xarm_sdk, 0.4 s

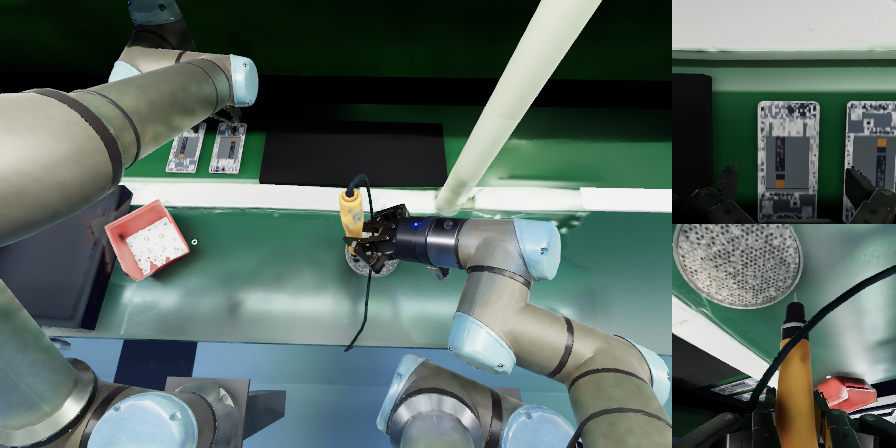R 331 -19 183, 31 73 -61, -89 45 10, 31. L 630 318 101, 0 -1 -100, 0 100 -1, 87. Camera 77 2 783, 41 2 -91, 3 -100 -1
right.set_servo_cartesian([330.8, -18.6, 182.8, 171.1, 52.0, -124.1])
right.set_gripper_position(301)
left.set_servo_cartesian([630.4, 318.5, 101.0, -179.7, 0.1, 179.8])
left.set_gripper_position(845)

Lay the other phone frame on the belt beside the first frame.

right.set_servo_cartesian([327.1, 0.3, 169.0, 164.6, 38.9, -137.8])
right.set_gripper_position(0)
left.set_servo_cartesian([630.4, 318.4, 101.0, -179.7, 0.1, 179.8])
left.set_gripper_position(850)
